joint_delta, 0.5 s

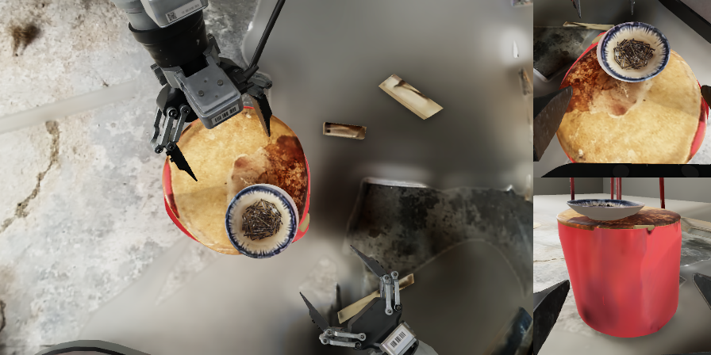R joints -89 66 26 79 14 41 -56, 268 -100 175, 48 87 -12, 88 -48 9, 99. L joints -4 -43 63 -81 -31 -17 74, 356 86 288, -44 -58 -68, -79 61 -1, 100. Camera 271 106 835, 14 -12 -98, 33 -93 16

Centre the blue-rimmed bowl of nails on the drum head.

R498521524501490493476501 L486483530480513518474501
